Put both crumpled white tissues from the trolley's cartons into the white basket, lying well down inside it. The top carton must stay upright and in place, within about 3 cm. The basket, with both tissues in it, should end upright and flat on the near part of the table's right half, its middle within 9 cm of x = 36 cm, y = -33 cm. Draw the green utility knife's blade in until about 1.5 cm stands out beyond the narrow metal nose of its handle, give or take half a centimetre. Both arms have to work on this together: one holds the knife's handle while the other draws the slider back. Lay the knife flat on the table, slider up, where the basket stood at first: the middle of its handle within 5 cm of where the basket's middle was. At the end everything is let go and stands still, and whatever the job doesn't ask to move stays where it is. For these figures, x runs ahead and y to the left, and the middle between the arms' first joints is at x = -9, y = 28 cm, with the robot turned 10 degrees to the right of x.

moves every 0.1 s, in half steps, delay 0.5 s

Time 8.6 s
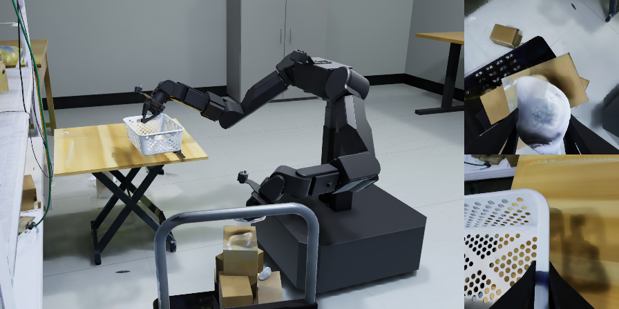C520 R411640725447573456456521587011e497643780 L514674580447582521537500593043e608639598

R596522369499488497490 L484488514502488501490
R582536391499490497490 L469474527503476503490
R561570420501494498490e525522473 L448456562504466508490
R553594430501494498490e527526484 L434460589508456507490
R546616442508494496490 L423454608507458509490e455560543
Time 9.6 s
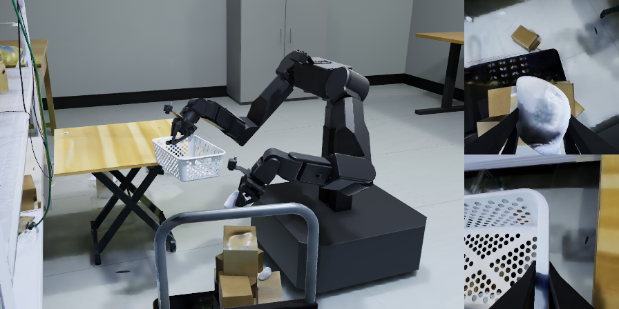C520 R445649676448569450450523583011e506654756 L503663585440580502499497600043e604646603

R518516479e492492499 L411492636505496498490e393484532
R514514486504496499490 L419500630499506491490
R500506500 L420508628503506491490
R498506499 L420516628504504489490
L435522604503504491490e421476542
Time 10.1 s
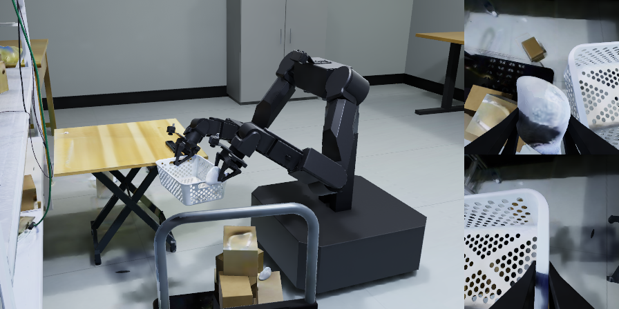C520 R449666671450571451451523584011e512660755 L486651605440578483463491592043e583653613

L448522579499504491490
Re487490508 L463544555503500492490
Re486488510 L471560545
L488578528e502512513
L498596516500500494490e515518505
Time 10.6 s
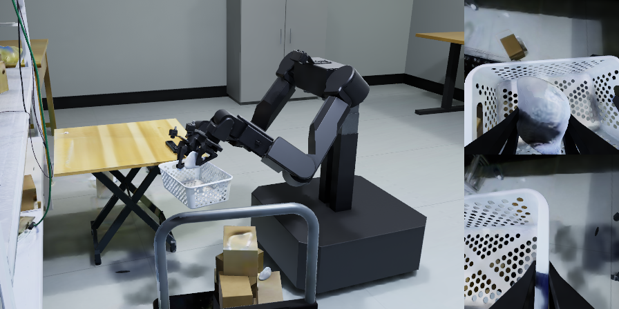C520 R451668669452572451450523583011e512659754 L468650635444581485463491592043e560650623

R503500497 L511612506497502490490
R503500497 L515616495502498490490
R503500497 L514598497502496490490
L511580500501498492490
Re491492507 L505550504502500494530
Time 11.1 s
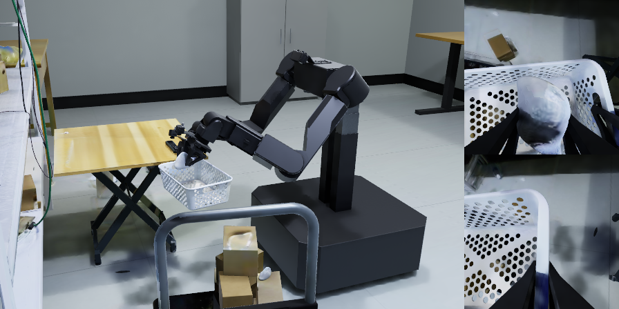C520 R451668669451572451449522583011e510658755 L459656645443581487464490593043e553649629

Re491492507 L508536507502498494530
R496496505 L507526509501500496521
R496498505 L507524511e501504503
R497498503 L507524511
L507522511
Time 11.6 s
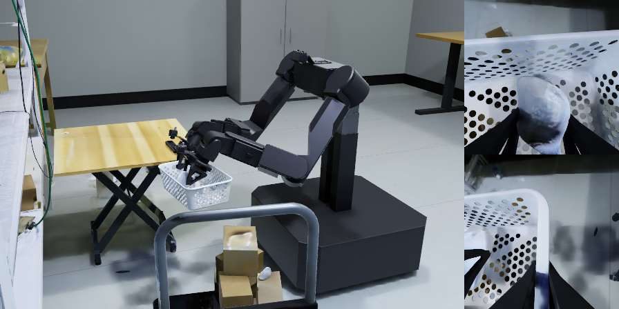C520 R451669668452572451450523583011e510658755 L460673644444582485464492593046e557654630

L505518504
L506516502
L502508501
hold
hold
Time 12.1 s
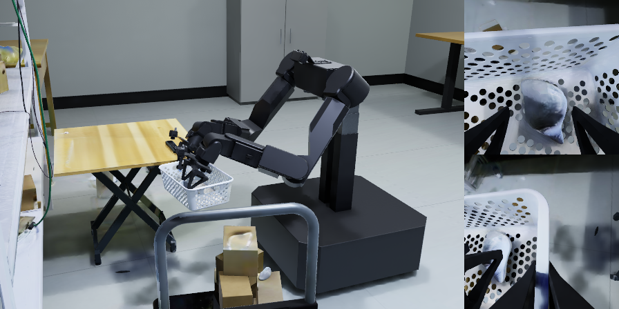C520 R451669668452573451449523583011e509657756 L460675645445582487464491593071e557654630

hold
hold
L503472499
L503444499
L498396499
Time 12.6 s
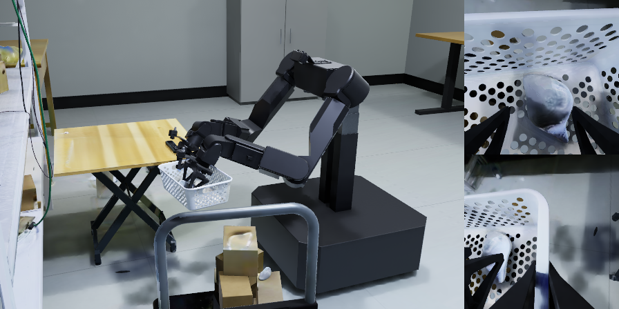C520 R451669669451573451450522584011e509657756 L461677645446583486464492593071e558654630

L493358491497500509500
L496360475495500513500
L506390470497502509500e491432442
L528432451496500505500e519442430
L537446428492500505500
L555462412498500506500
L569474397e591470418
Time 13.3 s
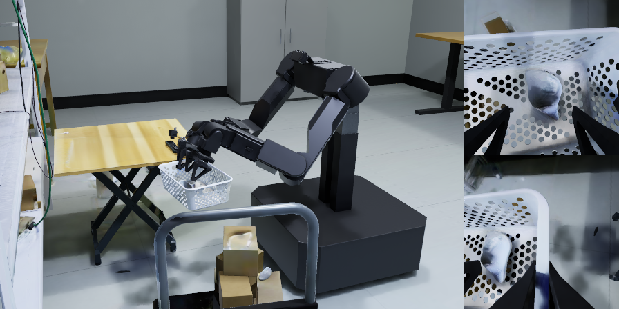C520 R451669669451573451450522583011e509657756 L463664646450585488463491592071e556649627

L584488379e612464413
L589492371493498502500
L585494388
L585496395499504504500
L592508393497512503500e632456452
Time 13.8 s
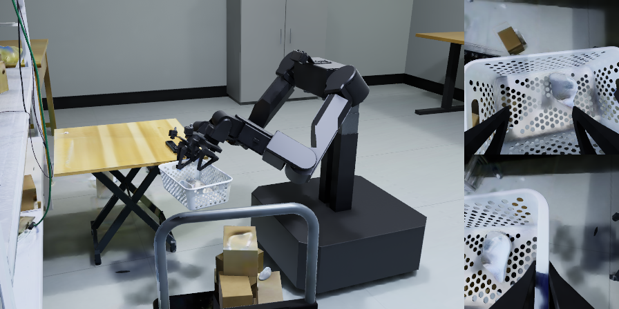C520 R451669669451573451450522583011e509657756 L472652632447584488464490593071e563640613

L598520393494516504500e640448459
L606540396490522503506
L605556410494528504506
L608570412493530502506
L610570408491530501500
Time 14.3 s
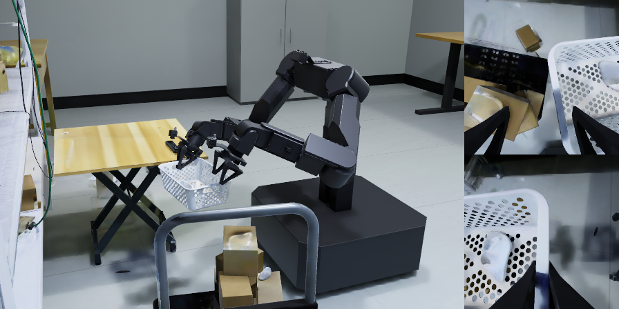C520 R451669669451573451450522583011e509657756 L492653604445583490468490594071e591633597

L606570406492530504506
L606572406493530502505
L592582410492522499505
L577588415494514500500
L553598441499506497500
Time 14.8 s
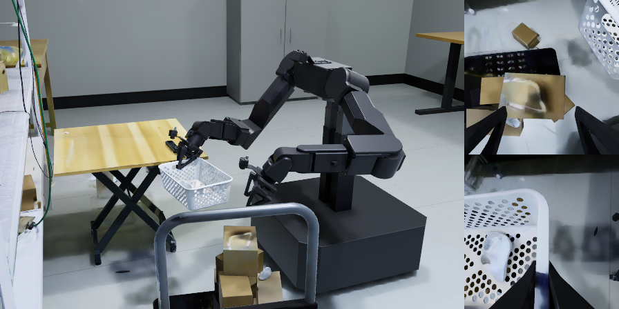C520 R451669669451573451450522583011e509657756 L515666585438579504500495600078e621621592

L526602463504500499500
L497572484e464558511
L491546484e473542509
L488512485501496504500
L484492490
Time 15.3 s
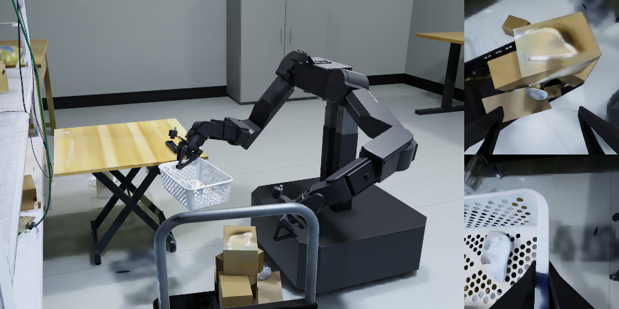C520 R451669669451573451450522583011e509657756 L538685568439577516527502596085e627616591

L482484496
L482484498
L482486498
L482486498
L485490499
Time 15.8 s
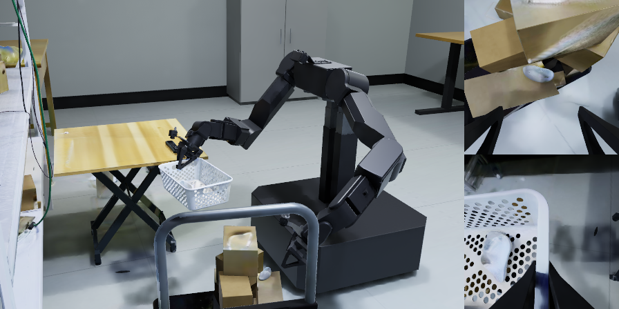C520 R451669669451573451450522583011e509657756 L542702564440578518528499596085e621625593

L493496502
L495500502
hold
hold
hold
hold
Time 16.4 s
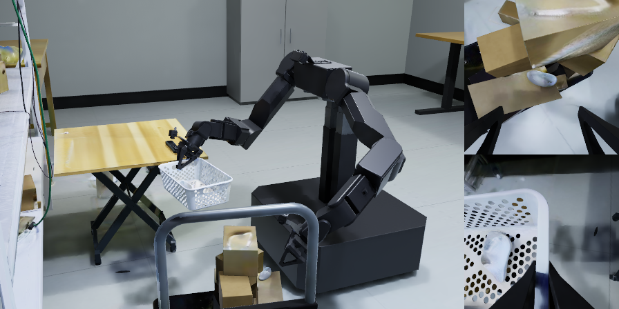C520 R451669669451573451450522583011e509657756 L540700564439577517527500596085e621625593

hold
L483522505
L467546509498502499500
L450562520502504501500
L451570523504504499500
L462558510
L475548504
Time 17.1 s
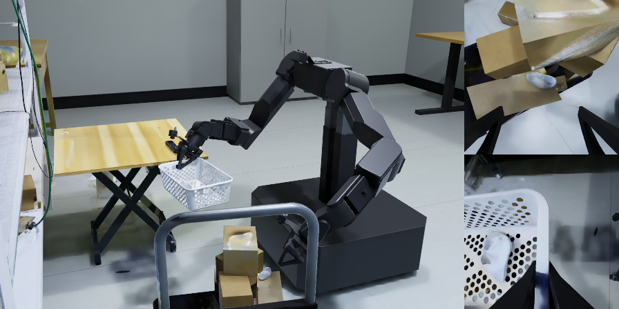C520 R451669669451573451450522583011e509657756 L539700564439577517528501596085e619626593

L482540502
L483538505
L488522504
L499510502
L510506497499500497495
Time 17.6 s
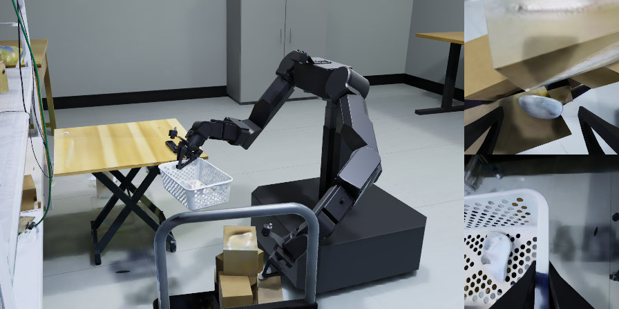C520 R451669669451572451450522583011e509657756 L528713567438576519531501595085e605633596

L510506497498500499495
L509506499499500497492
L511506500501502498492
L508504501500502500492
L510506497499500497492
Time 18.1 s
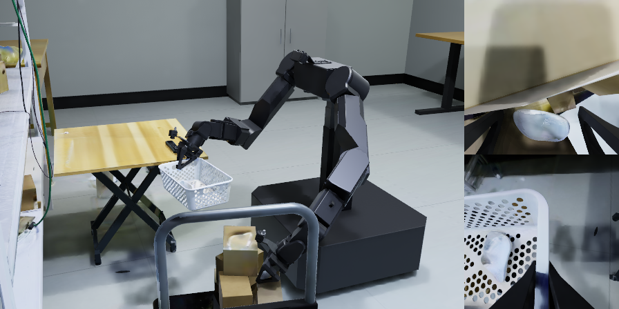C520 R451669669451572451450522583011e509657756 L524718568438576519530500595084e597635597

L507502498499500497492
L502500501501500498492
L501500503502500501492
L500500500502500501492
L503500499500500500492
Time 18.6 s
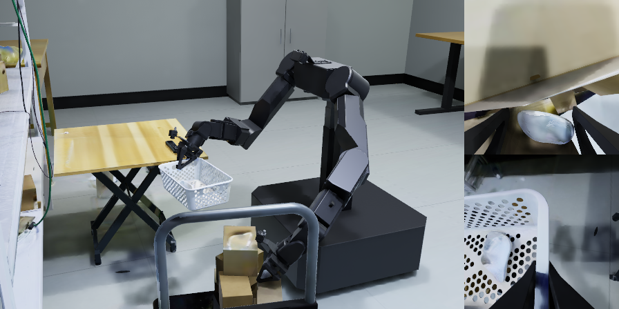C520 R451669669451572451450522583011e509657756 L524718568438576519530501595069e597635597

L503502497498498499495
L501502498498500499495
L506470500500500500506
L509440499
L515404493
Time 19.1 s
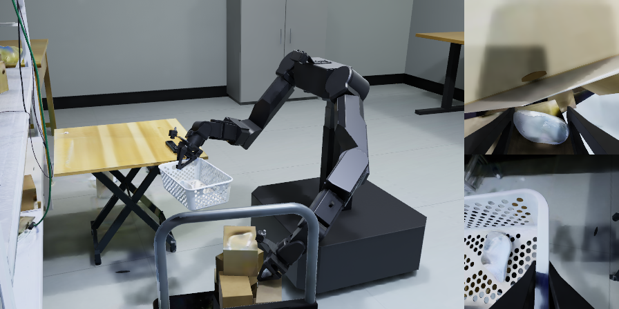C520 R451669669451572451450522583011e509657756 L524718568438576520531501595058e598635597

L510380489498502506500
L499396496495506507500
L499426502496506505500
L497464508
L499486504
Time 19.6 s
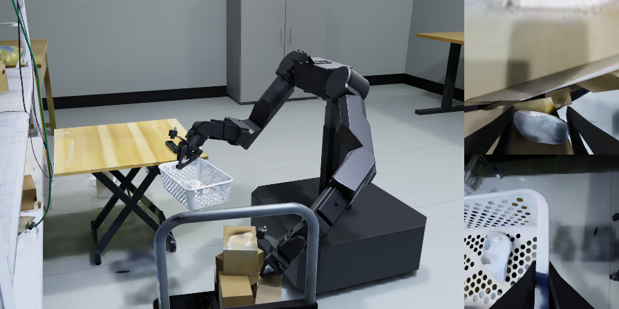C520 R451669669451572451450522583011e509657756 L526713568441578519529498596058e603634596

L500494500
L500494500
L500494500
L500494500
L501494498
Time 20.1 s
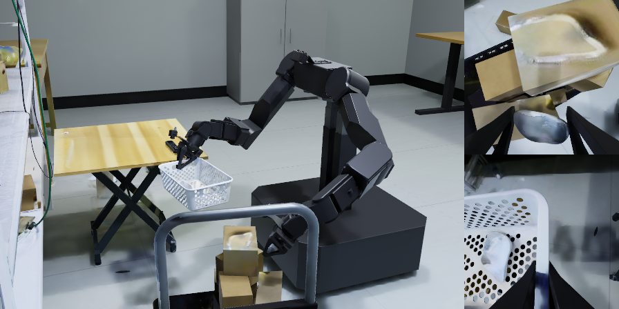C520 R451669669451572451450522583011e509657756 L528696567439577519530500595058e613628593

L501494498
hold
hold
hold
hold
L496472505
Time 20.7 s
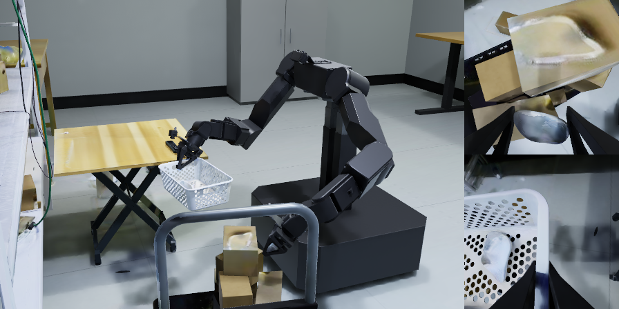C520 R451669669451572451450522583011e509657756 L528695567439577520531500595058e614628593

L495446509
L481416517497496501500
L466402528497490501500
L445410559499484502500
L425422577502478505500
L413430600502476505500
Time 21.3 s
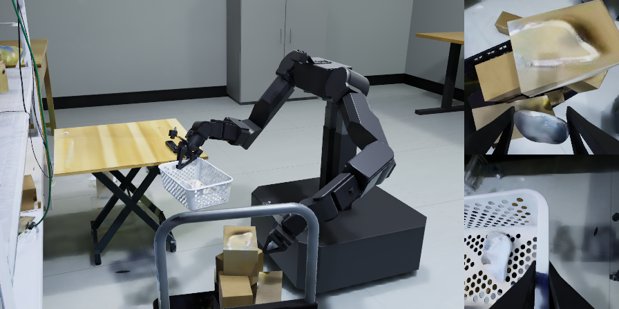C520 R451669669451572451450522583011e509657756 L527692568439577520530499595058e615627593

L399430608506470506500
L385428624509472510500e422582527
L379416618507470511500e390582533
L378410613506472513500
L384414609503474510500
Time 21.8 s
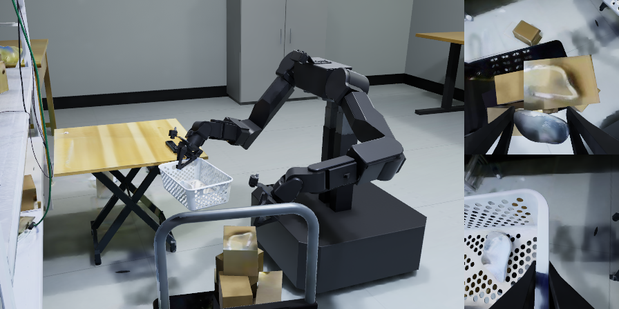C520 R451669669451572451450522583011e509657756 L518672573438578504506499600058e619625593

L389440619505482504500
L390458633506494500500
L404478625506500496500
L412488615504504495500e383474536
L431506586503502492500e410470525
